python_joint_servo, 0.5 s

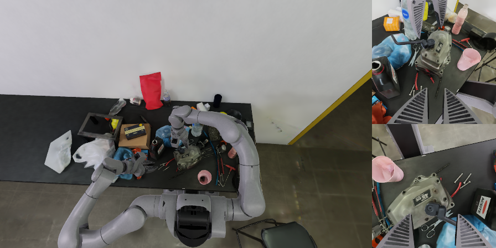R joints 35 4 -128 -80 38 15 66, 413 85 292, -9 -5 -100, 21 97 -6, 77. L joints 151 54 -81 -153 -58 67 -51, 258 239 330, 29 -51 -81, -76 -64 12, 26. Camera -97 23 1524, 48 2 -88, 4 -100 0
right.servo_j([0.614, 0.071, -2.240, -1.390, 0.666, 0.267, 1.145])
right.gripper.move(0.077)
left.servo_j([2.631, 0.944, -1.409, -2.676, -1.007, 1.168, -0.888])
left.gripper.move(0.026)

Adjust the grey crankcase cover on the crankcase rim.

finish()
